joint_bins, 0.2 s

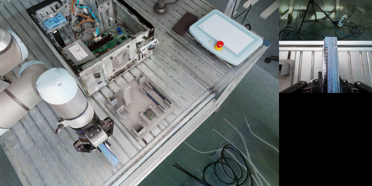R joints 11 -84 130 -153 -92 -169, 456 213 97, 29 0 -96, 1 -100 0, 29. Camera 662 209 770, -36 29 -89, 65 76 -2

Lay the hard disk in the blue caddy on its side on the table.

129 133 132 115 127 128 1
